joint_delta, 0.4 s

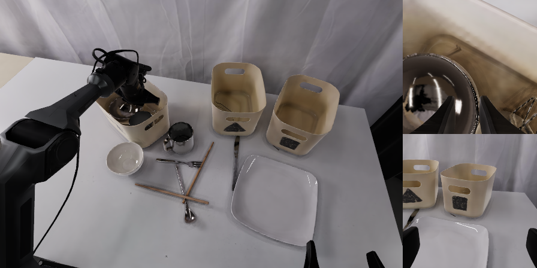R joints -3 0 1 -7 12 6, 184 -287 191, 99 5 -12, 6 -100 3, 100. L joints -9 133 -117 12 61 -8, 544 286 94, 33 18 -93, 0 -98 -20, 21. Camera 83 -45 641, 56 13 -82, 22 -98 0

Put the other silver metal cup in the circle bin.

L470369532461564511501
